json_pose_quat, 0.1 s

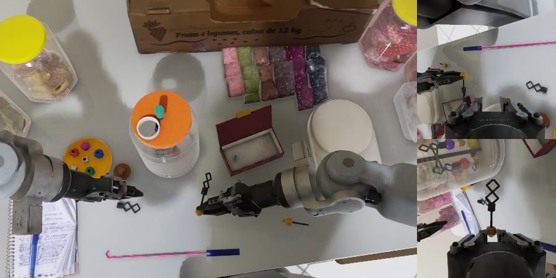R 245 38 104, 3 86 -51, -39 -46 -80, 17. L 287 171 160, -7 -56 -82, 14 81 -57, 30. Camera 100 53 980, 32 -6 -95, -17 -99 0
{"right": {"position": [0.245, 0.038, 0.104], "rotation": [0.489, -0.849, 0.182, 0.085], "gripper": 0.017}, "left": {"position": [0.287, 0.171, 0.160], "rotation": [0.012, -0.076, -0.952, 0.297], "gripper": 0.030}}

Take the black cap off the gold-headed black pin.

{"right": {"position": [0.245, 0.043, 0.105], "rotation": [0.533, -0.824, 0.172, 0.086], "gripper": 0.002}, "left": {"position": [0.287, 0.178, 0.159], "rotation": [-0.033, -0.221, -0.930, 0.293]}}
